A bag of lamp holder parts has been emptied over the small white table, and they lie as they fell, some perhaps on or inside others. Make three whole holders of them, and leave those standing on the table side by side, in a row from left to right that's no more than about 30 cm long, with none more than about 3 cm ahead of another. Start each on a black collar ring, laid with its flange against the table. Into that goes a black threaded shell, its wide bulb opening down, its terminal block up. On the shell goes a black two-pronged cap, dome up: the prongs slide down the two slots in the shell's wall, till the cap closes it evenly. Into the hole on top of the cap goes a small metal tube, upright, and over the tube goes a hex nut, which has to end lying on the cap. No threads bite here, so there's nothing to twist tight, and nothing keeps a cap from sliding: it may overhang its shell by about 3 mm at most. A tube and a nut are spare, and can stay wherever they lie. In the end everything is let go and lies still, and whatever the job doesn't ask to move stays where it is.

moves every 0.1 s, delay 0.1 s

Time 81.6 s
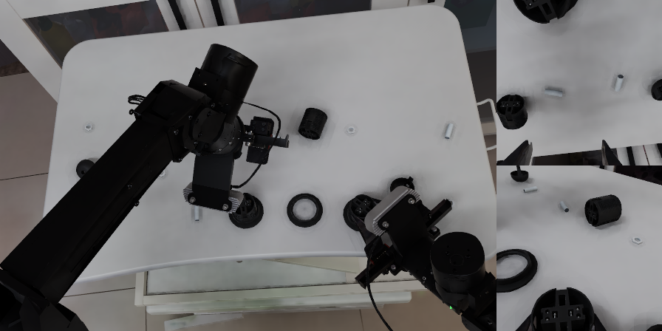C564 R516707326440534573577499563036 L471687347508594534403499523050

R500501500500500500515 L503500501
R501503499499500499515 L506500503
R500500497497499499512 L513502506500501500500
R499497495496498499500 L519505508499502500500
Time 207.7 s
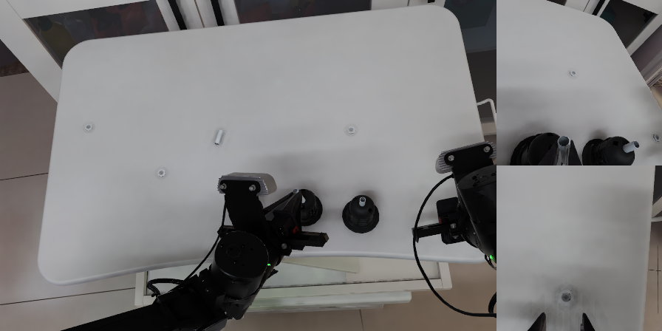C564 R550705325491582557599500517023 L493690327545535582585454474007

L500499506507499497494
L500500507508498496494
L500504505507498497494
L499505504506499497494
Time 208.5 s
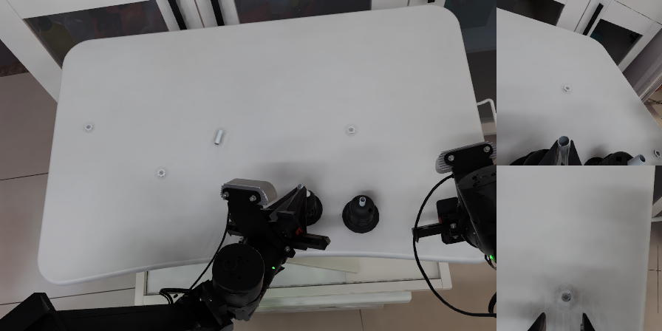C564 R550705325491582557599500517023 L494692329546522586582452469007

L496510500498500502494
L497509499
L498508499
L498506499
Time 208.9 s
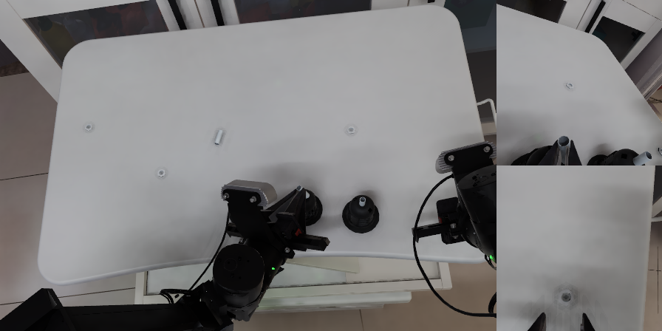C564 R550705325491582557599500517023 L494694329546524586583453469007

L498505499
L498505499
L498504500499499501494
L498503500
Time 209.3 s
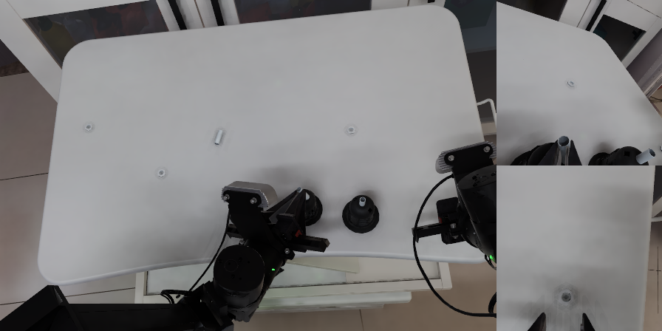C564 R550705325491582557599500517023 L494695329546524586583453469007

L497503500
L496503500500500502494
L496503500502501506494
L498503500504502509494
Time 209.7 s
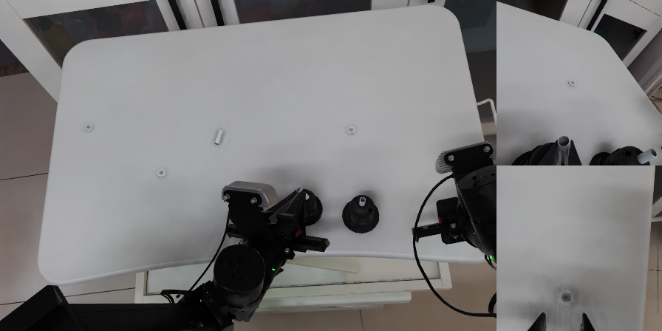C564 R550705325491582557599500517023 L493695329545524586584455469007

L500502499505503512494
L500501499506503513494
L500501500506503513494
L501501500506503513494
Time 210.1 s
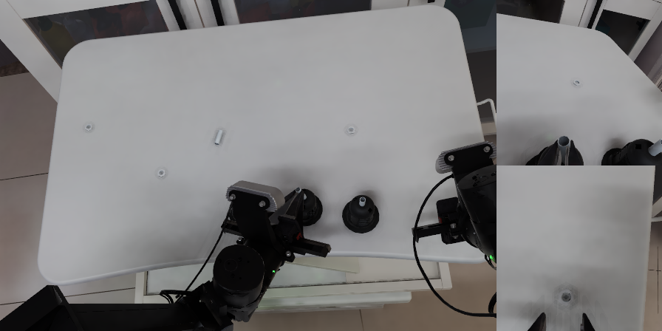C564 R550705325491582557599500517023 L493696329545524586588470463007

L502501499506503513494
L502501499506503513494
L502501500506503513494
L502501501507503513494
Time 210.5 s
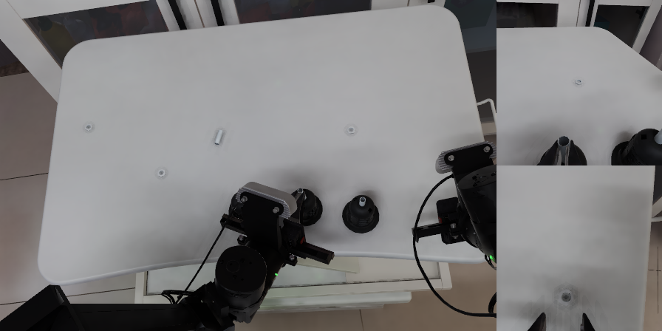C564 R550705325491582557599500517023 L494696329545524586589487457007

L502503500506503512494
L502502500505502510494
L501501500503501505494
hold
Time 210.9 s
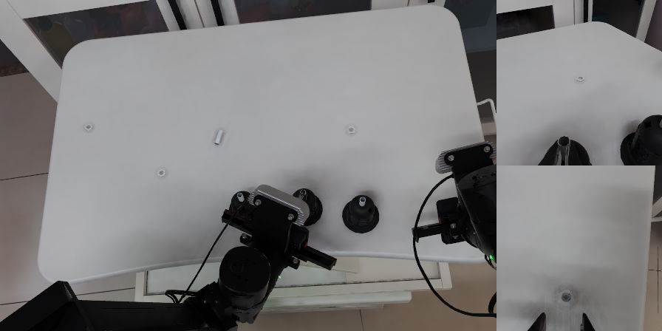C564 R550705325491582557599500517023 L495697329545525586589499454007

hold
hold
hold
hold
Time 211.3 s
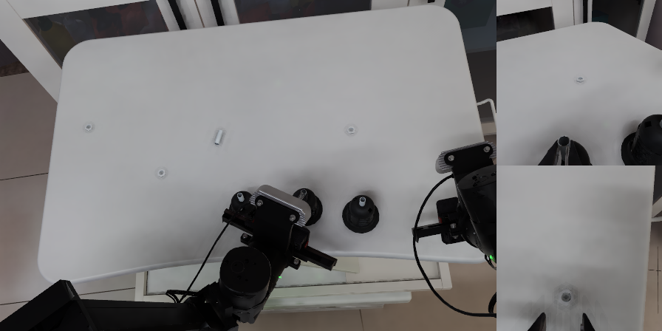C564 R550705325491582557599500517023 L495697329545524586589500454007

L499502500499500501514
L499505499498500502514
L498505497495500504510
L498502496493500506500
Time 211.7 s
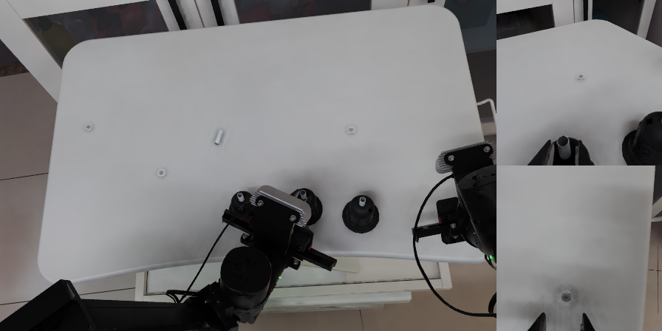C564 R550705325491582557599500517023 L494698328544527586589502454019

L490493502488499506500
L482488507484498507500
L475487513483497506500
L474493514482498506500
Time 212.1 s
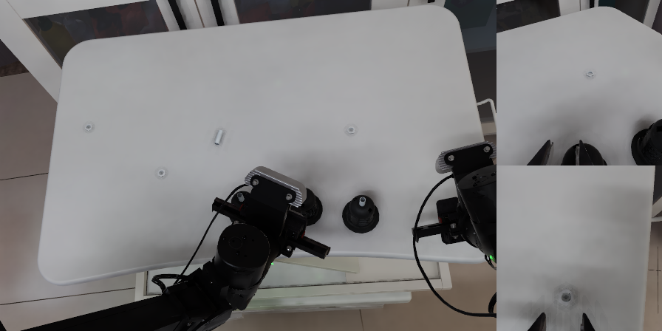C564 R550705325491582557599500517023 L491692331540539583589502455019

L474497515483497505500
L476497514484497505500
L478499512484497505500
L479500510483497505500
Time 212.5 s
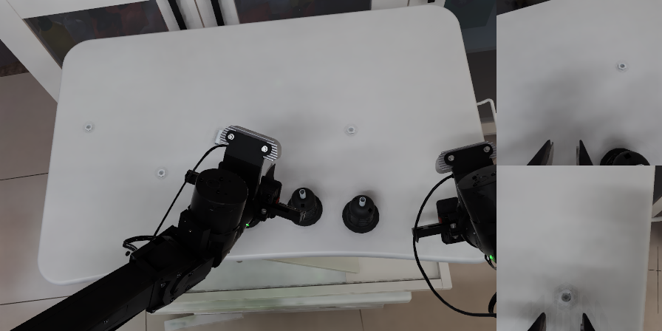C564 R550705325491582557599500517023 L480688339532558575592500461019

L481502508483496505506
L482502507483496506506
L484503505483496506505
L484503504484496505500
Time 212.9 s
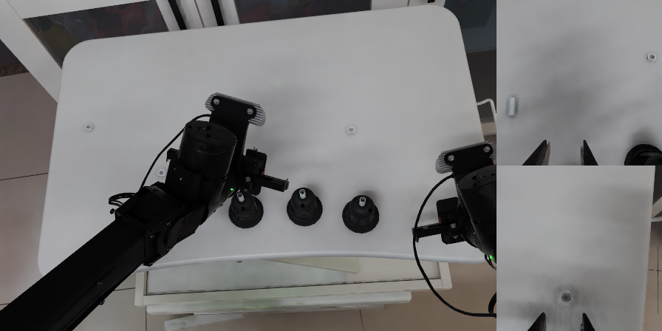C564 R550705325491582557599500517023 L474687344523574564594500466025

L490503500489498503500
L491503500489498503500
L492501501488497503500
L492501501490497503500
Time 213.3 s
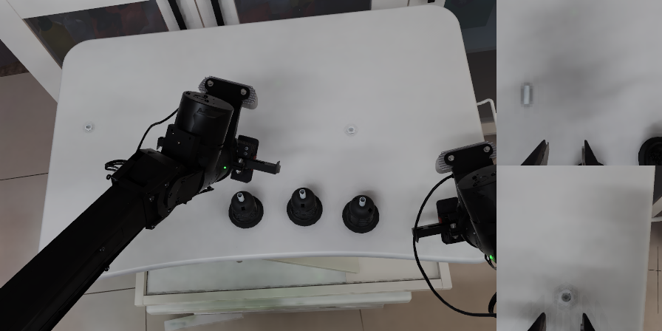C564 R550705325491582557599500517023 L471687347517582554595501469026

L494501500492498502500
L496500501494498501500
L497498503495498501500
L497498503495498501500
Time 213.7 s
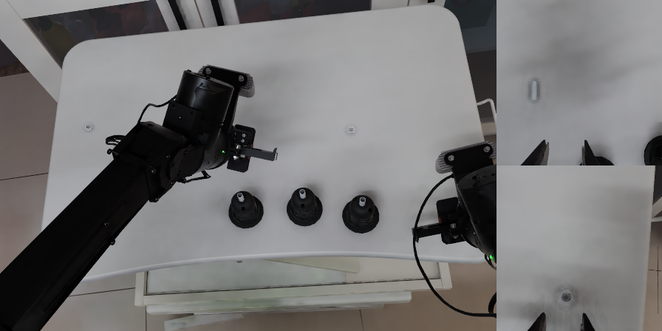C564 R550705325491582557599500517023 L469687348514586549596502471026

L497498503495498501500
L498499501496498500500
L499500498497499500500
L499500497
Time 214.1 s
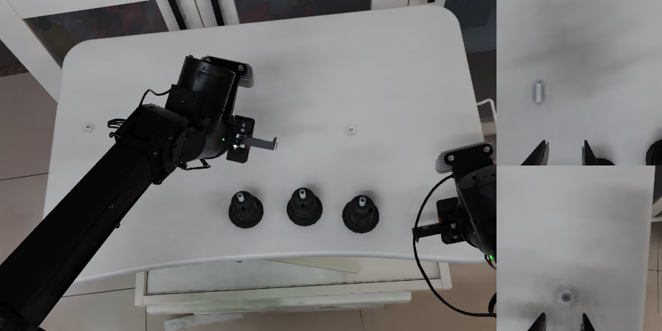C564 R550705325491582557599500517023 L469686350511588546596502472026

L499500497
L499500498
L499500498
hold
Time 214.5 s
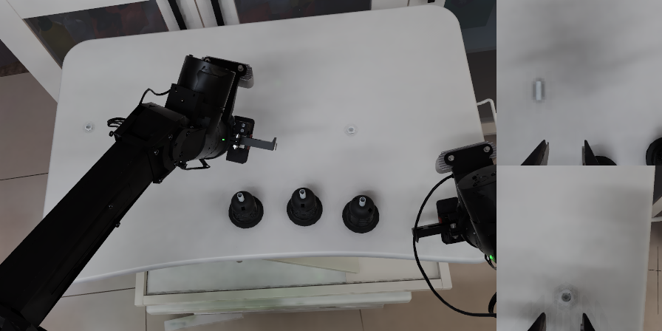C564 R550705325491582557599500517023 L469686349511588546596502472026

hold
hold
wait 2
R499502501501498500505
R498504503501496501505
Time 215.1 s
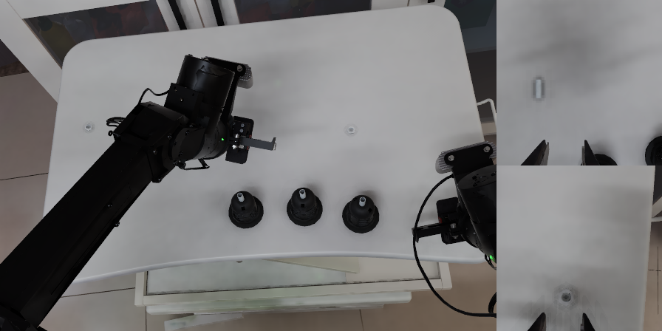C564 R550705325491582557599500517025 L469686349511589545596501473026

R497506504501494501500
R497505503500495501500
R498506502500496500500
R499507502
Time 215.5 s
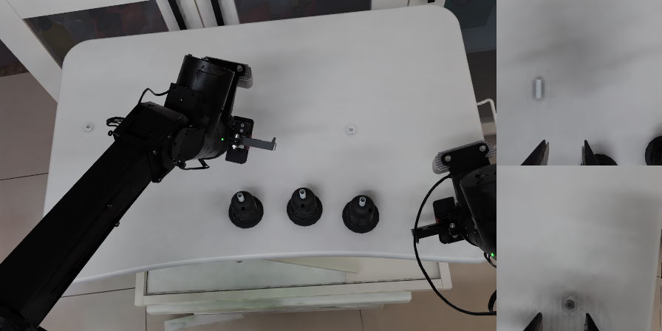C564 R549707326487581557597501522028 L469686349511589545596501473026

R500508503501497500500
R499506502
R499506502
R499507502500500500500
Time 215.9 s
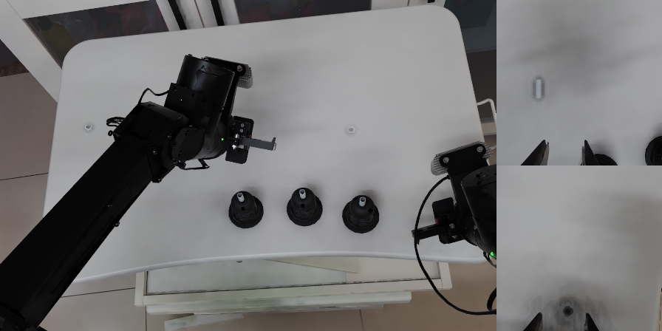C564 R549709327486581557597500524028 L469686349511589545596501473026

R500508502
R500506502
R501505501
R501505500499500500500
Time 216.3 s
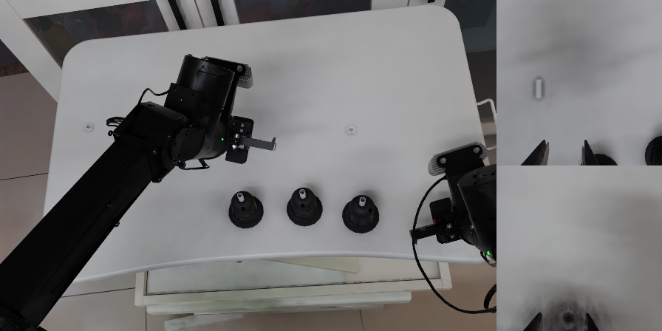C564 R548711328486581557597500524028 L469686349511589545596501473026

R501505499
R500503499
R500501499500500500495
R500501500500500500495
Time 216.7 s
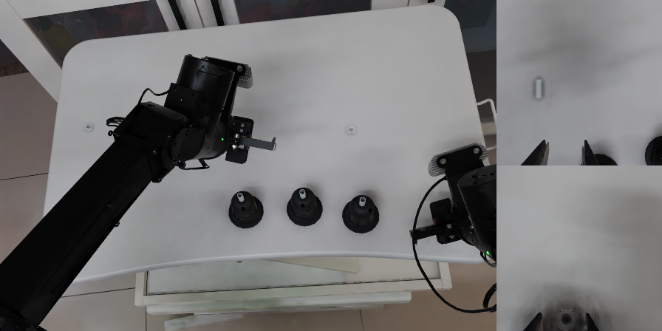C564 R549712328486582556597500524027 L469686349511589545596501473026

R500501500500500500491
R500501500500500500493
R500501499500500500478
R500501500500500500481
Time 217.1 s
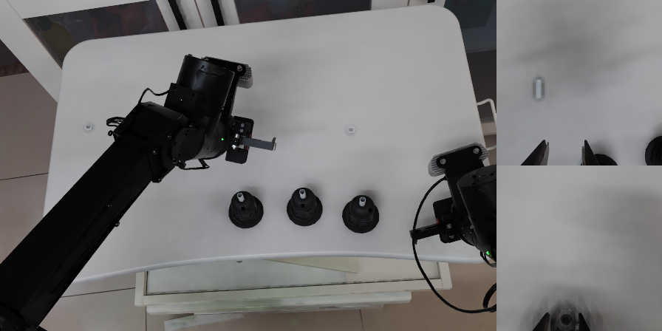C564 R549712328486582556597500524015 L469686349511589545596501473026

R500500500500500500490
R500500499499500500490
R500500499499500500490
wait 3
R501497497498501500490
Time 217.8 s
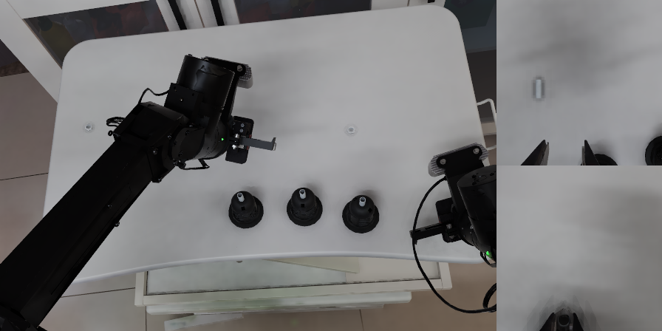C564 R549712328486582556597500524011 L469686349511589545596501473026

R501492495496502501490
R494480494495504504490
R486470494496506508490
R477468494497507509490
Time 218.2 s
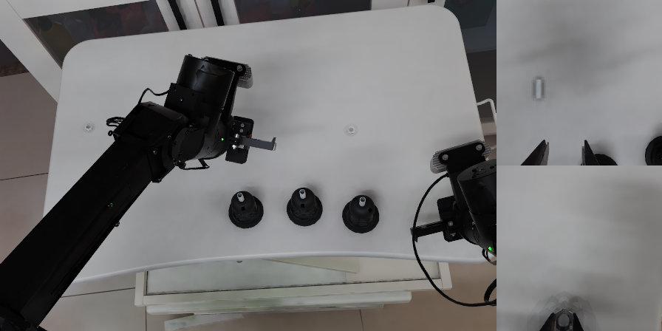C564 R547706326485584552598505520011 L469686349511589545596501473026

R473471494496507509490
R472476495496506509490
R475480495496507509490
R476484495496506509490
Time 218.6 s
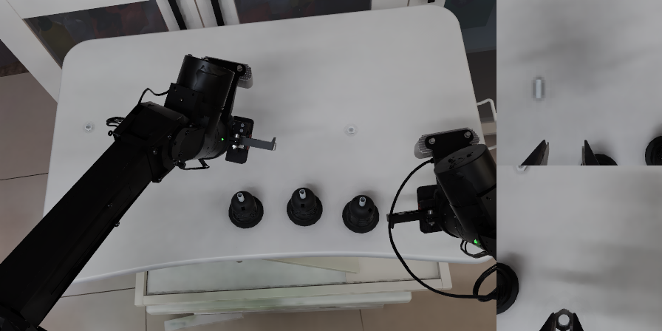C564 R536696325479584550598517513011 L469686349511589545596501473026

R477485496496506509490
R478487496496506509490
R480489496496506509490
R488493498498504506490
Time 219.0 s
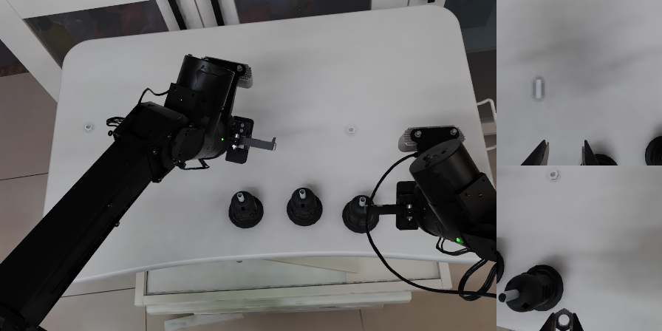C564 R528692323473584548596527506011 L469686349511589545596501473026

R489494499498504506490
R488493499497504506490
R488493499498503506490
R490494499498503506490
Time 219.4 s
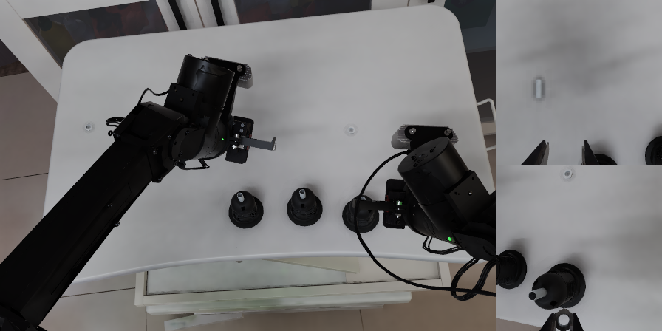C564 R524690323469583546594534501011 L469686349511589545596501473026

R491495499498503505490
R491495500498503506490
R493496500499503505490
R492496500499503505490
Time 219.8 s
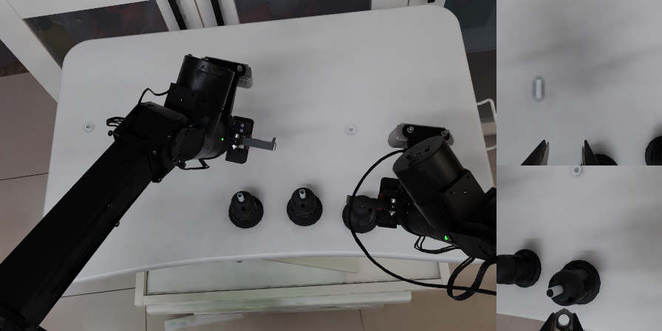C564 R522689322467583545592538497011 L469686349511589545596501473026

R490496500499503506490
R491496501499503505490
R494496502500502504490
R497497502
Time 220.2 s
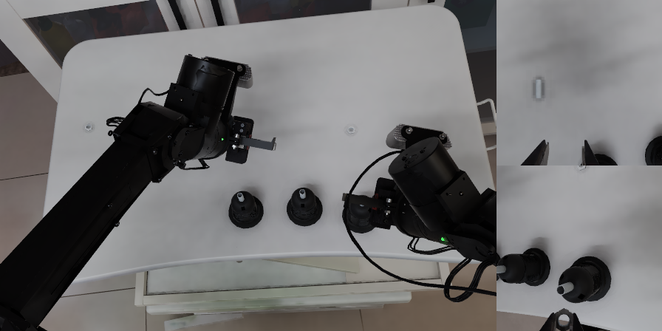C564 R520689321464583544590542493011 L469686349511589545596501473026

R498497502
R498497502
R498498502
R499498502
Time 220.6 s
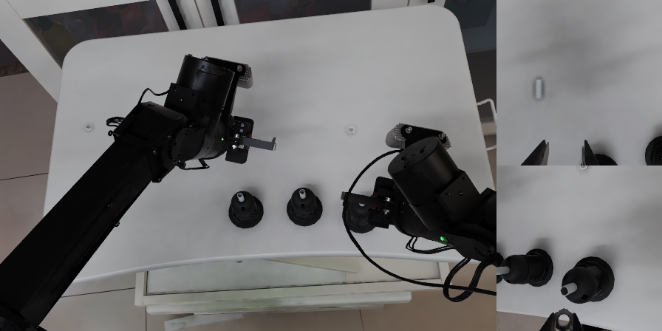C564 R519689322463582544590544493011 L469686349511589545596501473026

hold
hold
hold
R499501502
R497502503
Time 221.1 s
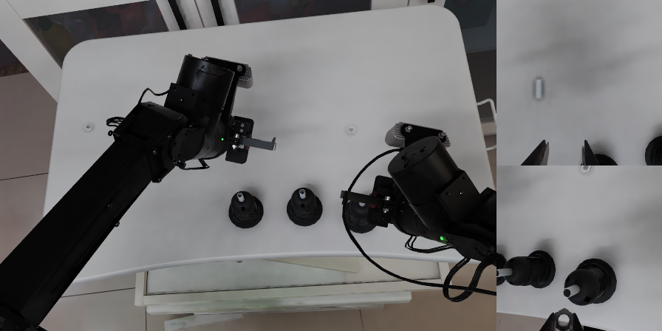C564 R519688322463581545589544493011 L469686349511589545596501473026

R496504504
R496506505
R496504504
R496504504
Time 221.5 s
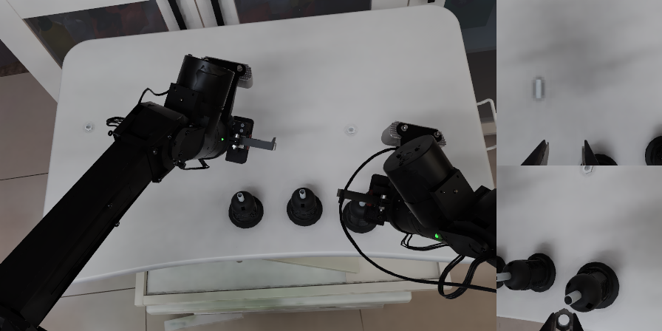C564 R518690323463581545589544493011 L469686349511589545596501473026

R497505504
R497505504
R498505503
R498507502
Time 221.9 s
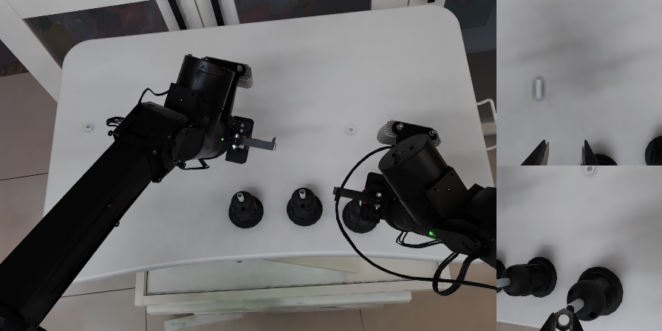C564 R516691325463581545589545493011 L469686349511589545596501473026

R499507501
R500507501
R500506500
R500506500
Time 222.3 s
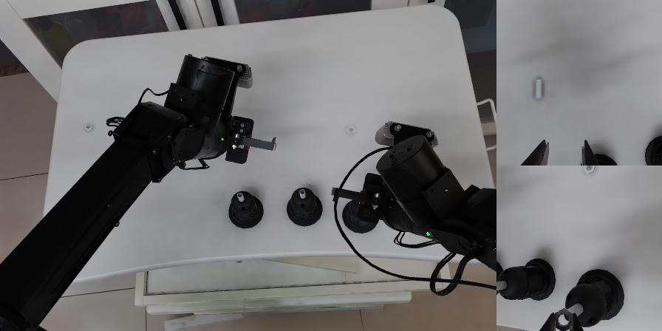C564 R516693325463581545589545493011 L469686349511589545596501473026

R501506500
R501504500
R500504499
R500503499
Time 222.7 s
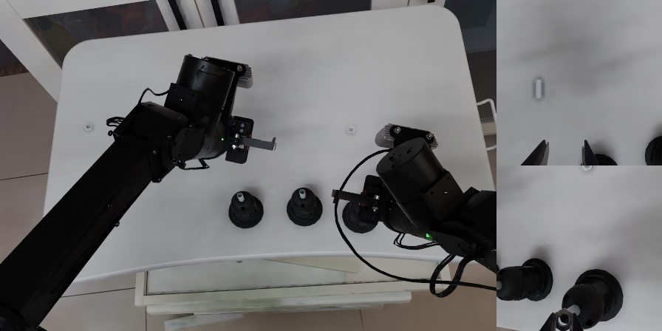C564 R516694325463581545589545493011 L469686349511589545596501473026

R500503500
R500502500
R499502500500499499490
R499502499502494496490
R498502499505490493490
